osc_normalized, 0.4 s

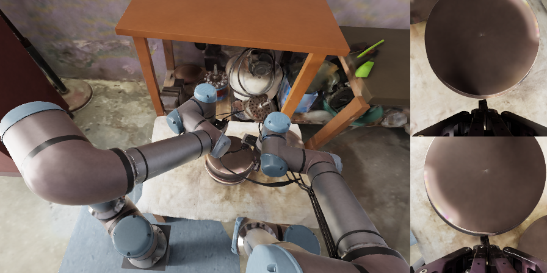R 315 -168 116, 1 1 -100, 91 -42 0, 0. L 416 52 127, 0 -2 -100, -90 43 -1, 0. Camera -119 42 951, 57 1 -82, 5 -100 2

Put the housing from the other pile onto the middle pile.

[-0.026, -0.053, 0.006, -0.013, 0.009, -0.003, 1.00, 0.024, 0.064, 0.003, 0.017, 0.007, 0.005, 0.99]
